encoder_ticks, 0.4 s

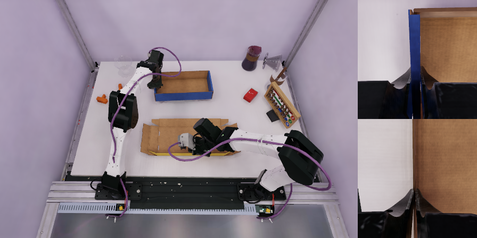R joints 54 84 44 -19 -16 -33, 163 -32 44, 5 58 -82, 100 0 5, 3. L joints -17 138 124 -49 -11 -18, 533 174 52, 49 5 -87, 6 -100 -2, 8. Camera -179 25 966, 49 2 -87, 1 -100 -2
2660,3006,2552,1829,1868,1675,3,1857,3614,3458,1489,1919,1846,8

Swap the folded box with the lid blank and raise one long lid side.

2659,3009,2551,1821,1866,1672,0,1849,3630,3392,1596,1930,1875,0
